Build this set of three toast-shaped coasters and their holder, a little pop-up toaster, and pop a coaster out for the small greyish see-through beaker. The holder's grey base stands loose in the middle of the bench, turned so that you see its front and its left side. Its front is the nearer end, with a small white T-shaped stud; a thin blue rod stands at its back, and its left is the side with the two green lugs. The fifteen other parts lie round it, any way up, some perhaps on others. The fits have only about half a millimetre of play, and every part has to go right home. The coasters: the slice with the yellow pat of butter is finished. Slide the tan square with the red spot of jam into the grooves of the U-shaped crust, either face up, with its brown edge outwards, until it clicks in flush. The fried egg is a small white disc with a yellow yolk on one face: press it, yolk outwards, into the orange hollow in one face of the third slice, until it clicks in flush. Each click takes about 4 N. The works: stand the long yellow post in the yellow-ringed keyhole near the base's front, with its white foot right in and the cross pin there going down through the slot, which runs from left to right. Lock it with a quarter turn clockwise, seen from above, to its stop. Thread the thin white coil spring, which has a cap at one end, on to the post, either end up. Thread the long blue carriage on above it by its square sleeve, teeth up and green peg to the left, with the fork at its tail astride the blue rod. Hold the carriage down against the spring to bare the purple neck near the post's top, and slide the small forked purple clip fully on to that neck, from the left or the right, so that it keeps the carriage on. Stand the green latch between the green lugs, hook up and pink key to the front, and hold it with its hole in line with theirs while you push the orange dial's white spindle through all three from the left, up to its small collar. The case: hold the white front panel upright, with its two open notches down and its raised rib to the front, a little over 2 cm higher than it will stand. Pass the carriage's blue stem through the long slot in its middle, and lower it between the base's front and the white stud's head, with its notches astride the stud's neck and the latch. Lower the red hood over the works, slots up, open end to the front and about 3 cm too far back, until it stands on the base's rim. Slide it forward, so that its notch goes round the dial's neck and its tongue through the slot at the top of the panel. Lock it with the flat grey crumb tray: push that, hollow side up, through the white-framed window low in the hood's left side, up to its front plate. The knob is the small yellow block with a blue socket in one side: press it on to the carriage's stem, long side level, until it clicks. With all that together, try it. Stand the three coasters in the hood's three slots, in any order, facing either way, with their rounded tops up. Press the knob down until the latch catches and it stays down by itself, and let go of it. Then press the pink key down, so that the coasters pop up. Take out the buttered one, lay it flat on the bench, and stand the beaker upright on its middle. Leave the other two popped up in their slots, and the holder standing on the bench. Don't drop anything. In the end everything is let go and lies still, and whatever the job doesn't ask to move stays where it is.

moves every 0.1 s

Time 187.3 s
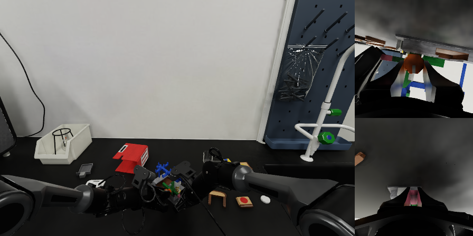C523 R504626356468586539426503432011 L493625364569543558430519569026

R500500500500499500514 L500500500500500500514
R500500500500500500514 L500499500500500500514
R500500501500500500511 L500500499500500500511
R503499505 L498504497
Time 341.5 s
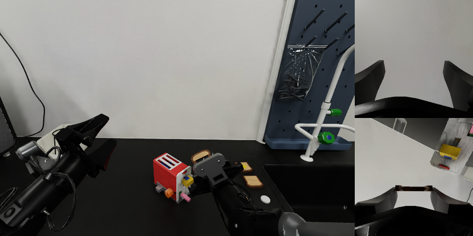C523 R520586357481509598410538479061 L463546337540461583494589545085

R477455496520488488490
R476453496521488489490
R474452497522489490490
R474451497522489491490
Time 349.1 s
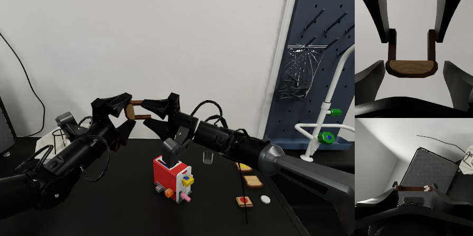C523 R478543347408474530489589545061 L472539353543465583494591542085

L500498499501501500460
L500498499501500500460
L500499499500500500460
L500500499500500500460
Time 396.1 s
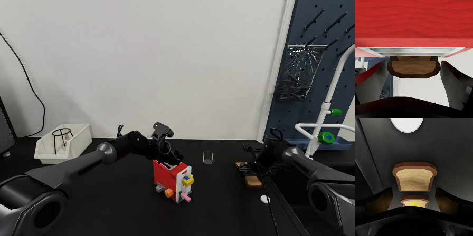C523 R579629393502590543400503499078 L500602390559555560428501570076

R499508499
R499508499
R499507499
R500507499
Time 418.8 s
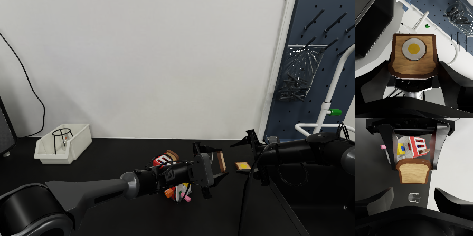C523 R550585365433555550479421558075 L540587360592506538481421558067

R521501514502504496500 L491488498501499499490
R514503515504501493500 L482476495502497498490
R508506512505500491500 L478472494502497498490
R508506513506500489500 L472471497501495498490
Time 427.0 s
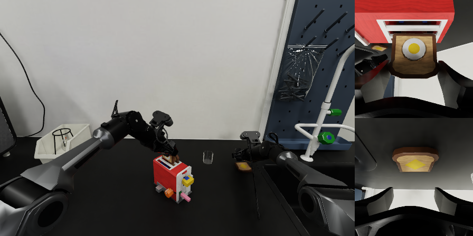C523 R578620417499564577400501498075 L495593385551569551429500570067

L501498500
L501501501
L501502501
L501503501
L501505501
L501506501
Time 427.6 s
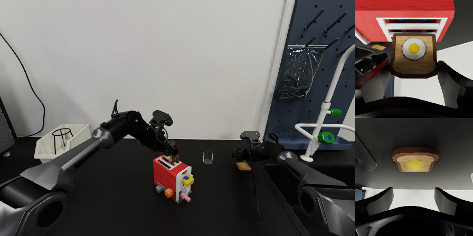C523 R578620417499564577400501498075 L495593385551568552429500570067

L500507500
L500506500
L501505500
L500503500
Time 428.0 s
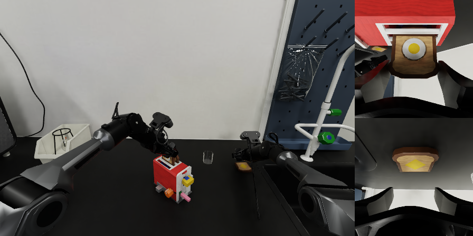C523 R578620417499564577400501498075 L495595385551569551429500570067

hold
hold
hold
hold
L501504500
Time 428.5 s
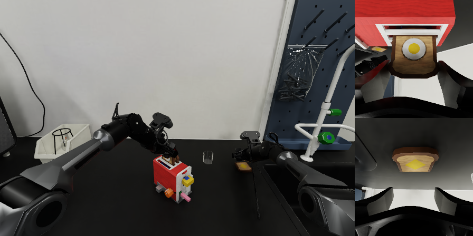C523 R578620417499564577400501498075 L495595385551569552429500570067

L501507500
L501509500
L501509500
L501508500
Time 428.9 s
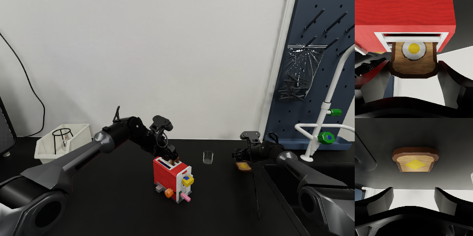C523 R578620417499564577400501498075 L495598385551569551429500570067

L501508500
L501507499
L501507499
L501506500
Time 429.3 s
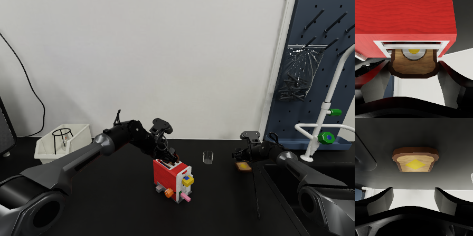C523 R578620417499564577400501498075 L495600385551569551429500570067

L502505500
L502505500
L501506499
L501505499
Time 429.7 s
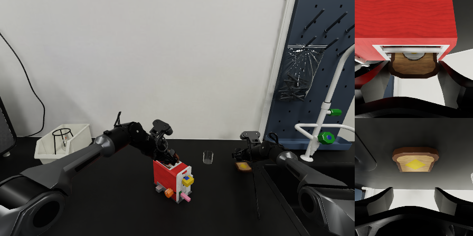C523 R578620417499564577400501498075 L495602385551569552429500570067

L501503499
L502501499
hold
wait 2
L501500499500500500514
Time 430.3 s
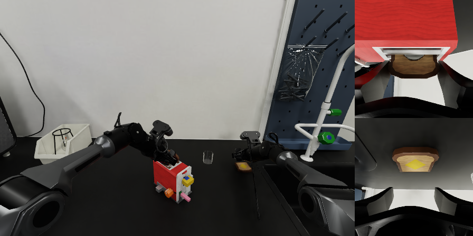C523 R578620417499564577400501498075 L495602385551569552429500570068

L501501499499500500510
L501500500499500500507
hold
hold
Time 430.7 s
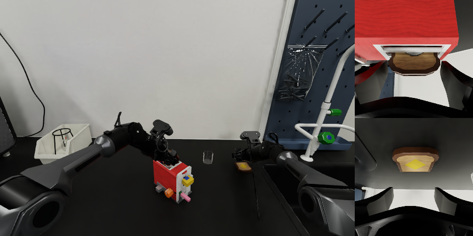C523 R578620417499564577400501498075 L495601385552568552429500570076

L500503499
L500504499
L500503500
L499503500
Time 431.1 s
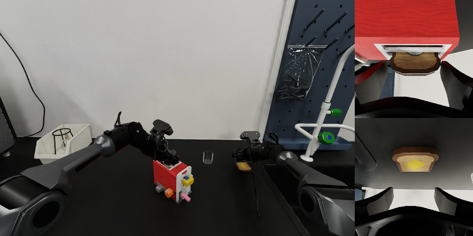C523 R578620417499564577400501498075 L495601385552568551429501570076

L499502500
L499502500
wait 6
R500508501
R500515501
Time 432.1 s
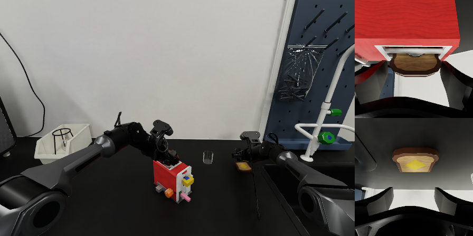C523 R578621417499564577400501498075 L495602385552569551429501570076

R500518501
R500520501
R500520501
R500520501
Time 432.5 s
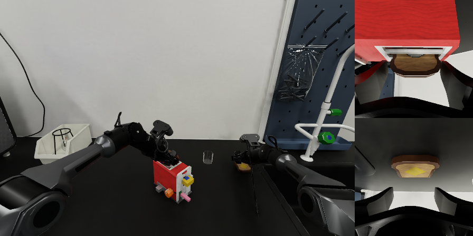C523 R578624417499564577400501498075 L495602385552569551429501570076

R500519501
R501518501
R501518501
R500517501
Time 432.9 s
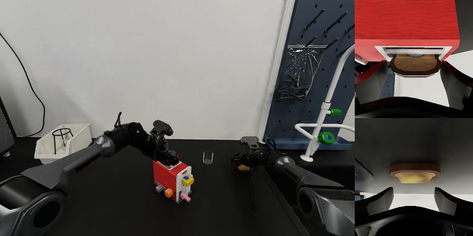C523 R578627417499564577400501498075 L495602385552569551429501570076

R500514501
R500511500
R500509500
R500509500
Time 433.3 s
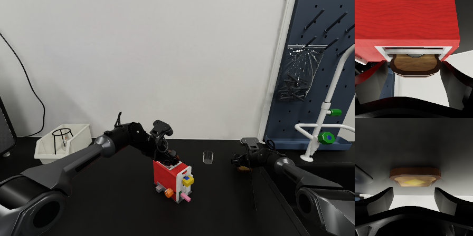C523 R578628417499564577400501498075 L495602385552569551429501570076

R501508500
R501507500
R500505500
R500503500
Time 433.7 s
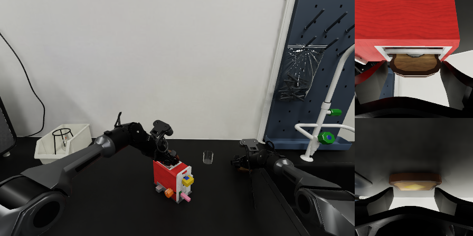C523 R578630417499564577400501498075 L495602385552569551429501570076

hold
hold
hold
R500500500500500500460
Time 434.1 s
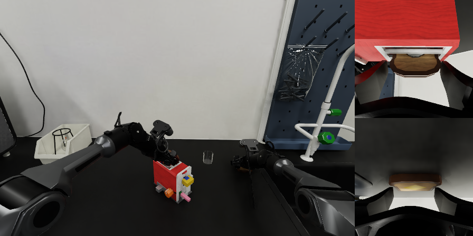C523 R578630417499564577400501498068 L495602385552569551429501570076

R500500500500500500460
R500500500500500500460
R500500500500500500460
R500500500500500500460
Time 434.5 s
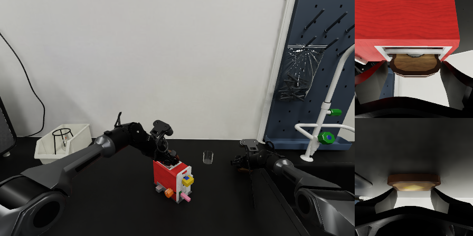C523 R578630417499564577400501498061 L495602385552569551429501570076

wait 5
R500488500 L499488500
R499477499 L498476501
R492459495502499500490 L497466497501500500510
R484441491504498499490 L495461493501500500510
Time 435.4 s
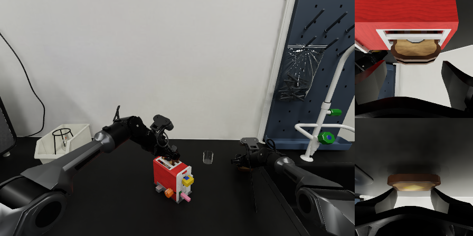C523 R577626416499564576400501498061 L496596385552568551430500571082

R474433485506496500490 L491453484503499499505
R464436479505495502490 L487442476505499498500
R465453478501497507490 L486441472507499498500
R470466481499500513490 L486450472507498499500
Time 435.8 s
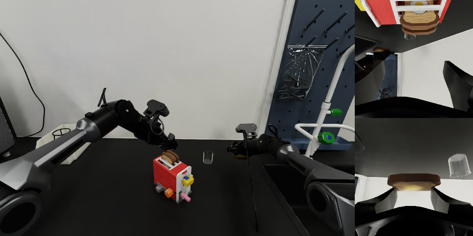C523 R567606411494560580400498493061 L492578378553564555430497571085

R476475484497502516490 L487462475505498500500
R474476482496503518490 L488471479510497503500
R471473480496503520490 L489475481515496505500
R476478483497502516490 L494483487514497505500
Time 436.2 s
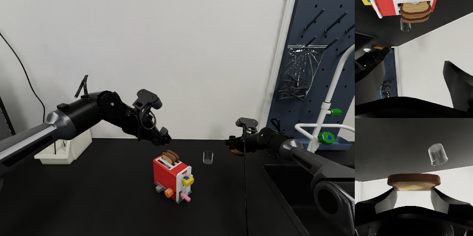C523 R562600407487560579402483497061 L488569371550561562428489569085

R473477483496500517490 L496484489515498505500
R471477481495500518490 L494484489517498506500
R474481482495500516490 L495487491515499505500
R471480481495500517490 L495486491517500505500
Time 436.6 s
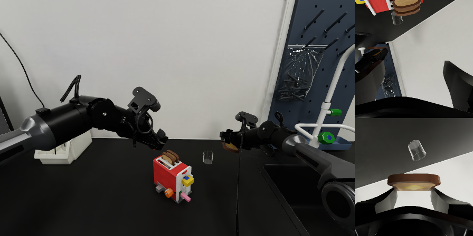C523 R553591402477559577407464500061 L485563366546552573429472564085

R468479479495499518490 L495485491518501505500
R470482480495499517490 L496488492517501505500
R468481479494498517490 L497487492518502505500
R466480478493498518490 L497487491518503505500
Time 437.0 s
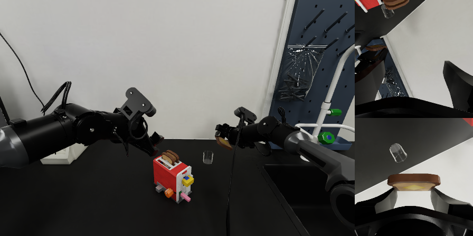C523 R545583397468556576414449501061 L482559361545541580431458560085

R469483479493497517490 L498489492517504505500
R467482478493497517490 L498489492517505505500
R465482477492496518490 L498490491518506505500
R468485479492496517490 L499492493516506505500
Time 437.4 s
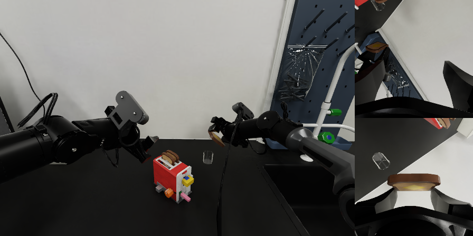C523 R537577392459554574422437503061 L480555357547530583436447555085

R466485477491495517490 L499492493517507505500
R464484476490494518490 L499493492518508506500
R467487478491495516490 L499494493516507506500
R465485476490494517490 L499495493516508506500
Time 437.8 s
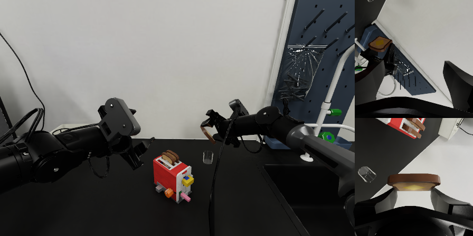C523 R527570386447549569435424505061 L479551352552516584443433548085

R463484475490493518490 L499495492517510506500
R468487478490493516490 L501497494513509505500
R466486476489492517490 L503499492513511506500
R463485474488491519490 L502500491513512506500
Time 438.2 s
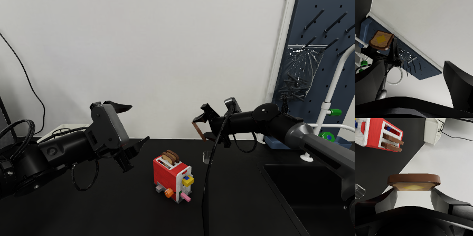C523 R519564381437545564448415508061 L477547348560503580452421539085

R469487478490492516490 L502504494509510505500
R467485477489491517490 L502505495509512506500
R463484474487490518490 L501506495509513507500
R470488478489491515490 L502509498505510505500
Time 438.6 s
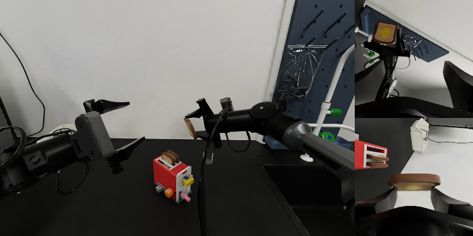C523 R511560376428539557461409514061 L477544343571496571464412531085

R469485477489490516490 L502510499505512506500
R467483476487489518490 L500510500505513506500
R465481474485488520490 L500511501505516508500
R466482474484487520490 L500512505503517509500
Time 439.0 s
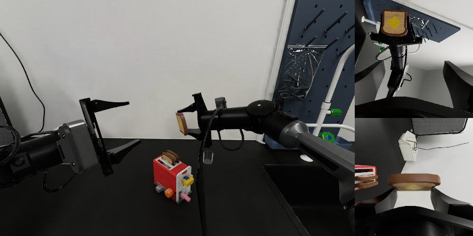C523 R503554371420532551476405521061 L478542337583495556478406524085

R472489479487488516490 L500513511499511506500
R475494481490489511490 L501513517496506503500
R477497484493490508490 L501512523494503500500
R478498484494490506490 L501511526494501499500
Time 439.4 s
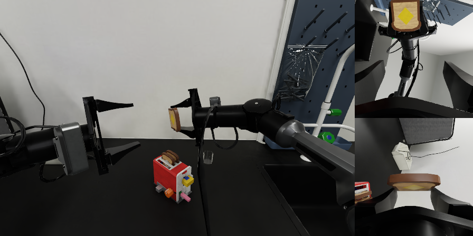C523 R498550368415526545484405525061 L479543335590499543489403521085

R479498485494490506490 L499510527493500498500
R481499485494490505490 L498510527493498497500
R482500486495490505490 L498510526493498497500
R483501487495490505490 L498510526493497497500
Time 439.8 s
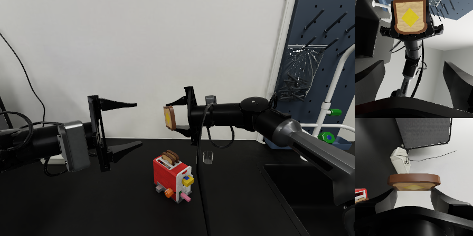C523 R495548366413525543485404525061 L481543336592501539492403521085

R484501487495491505490 L497509526493497497500
R483501487495491505490 L497509527493497497500
R486502488495491504490 L496509526493496496500
R488502490495492504490 L496509525492495495500
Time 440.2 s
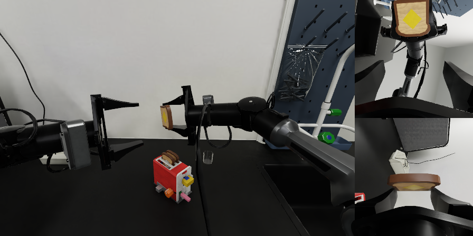C523 R492547365412523541486404525061 L481543337593502537494402520085

R490504491495493503490 L495509524492495495500
R491505492495493503490 L495509524492495495500
R491505492495493503490 L495508524492494495500
R491505492495493503490 L495508525492494495500
